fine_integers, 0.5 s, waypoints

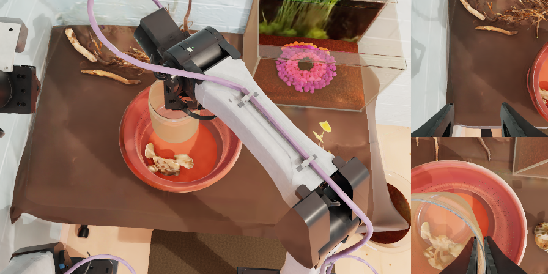R 331 -14 218, 33 -12 -94, 7 -99 15, 5. L 278 270 305, 50 -1 -86, 0 -100 1, 39. Camera -3 2 870, 36 -5 -93, 5 -100 7
33074,-1356,21792,29602,1493,5000,533,27819,26978,30467,30261,-15,8189,3925

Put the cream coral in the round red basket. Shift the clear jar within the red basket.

33155,-1893,18896,29658,1721,5108,0,27750,26963,30412,30286,9,8129,3956
